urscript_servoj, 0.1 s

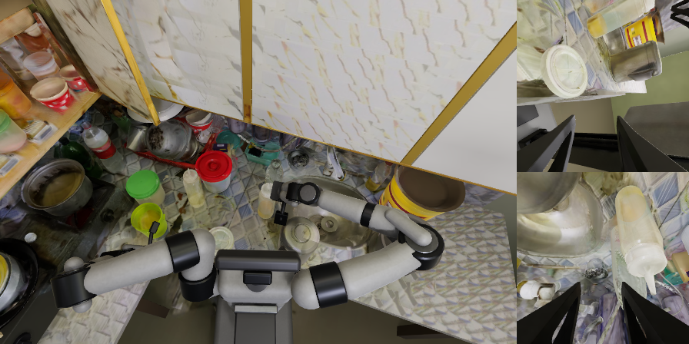R joints -102 69 -93 -138 -30 -9 -65, 322 -105 274, 41 -9 -91, 22 98 0, 43. L joints -55 110 -102 -107 81 3 -70, 156 287 141, 30 -88 -36, -30 -45 84, 43. Camera -149 10 1167, 54 -1 -84, 1 -100 2
servoj([-1.7868, 1.2121, -1.6168, -2.4162, -0.5318, -0.1528, -1.1424]) # right
rq_move(133) # right
servoj([-0.9648, 1.9136, -1.7880, -1.8746, 1.4206, 0.0594, -1.2193]) # left
rq_move(134) # left

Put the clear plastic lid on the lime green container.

rq_move(131) # right
servoj([-0.8779, 1.8384, -1.8398, -1.8358, 1.5662, -0.0241, -1.2439]) # left
rq_move(131) # left
